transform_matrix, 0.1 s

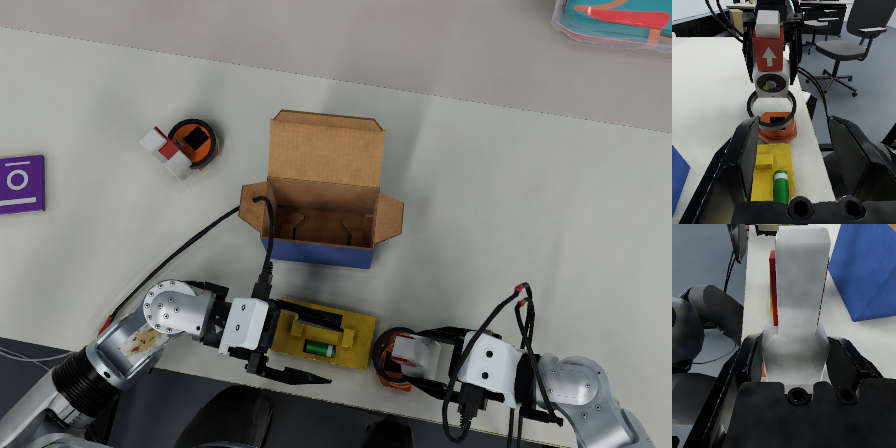R 198 -95 84, -3 87 -50, 100 3 -1, 42. L 173 1 92, 3 -99 -16, -100 -4 2, 48. Camera 115 -26 899, 24 7 -97, 28 -96 0
right matrix: -0.006 0.999 -0.035 0.198 0.500 0.033 0.865 -0.095 0.866 -0.012 -0.500 0.084; gripper: 0.042
left matrix: 0.023 -0.999 0.032 0.173 -0.155 -0.036 -0.987 0.001 0.988 0.018 -0.156 0.092; gripper: 0.048

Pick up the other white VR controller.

right matrix: -0.002 0.999 -0.038 0.196 0.507 0.033 0.861 -0.097 0.862 -0.017 -0.507 0.081; gripper: 0.028
left matrix: 0.032 -0.999 0.039 0.182 -0.207 -0.044 -0.977 0.003 0.978 0.023 -0.208 0.079; gripper: 0.046
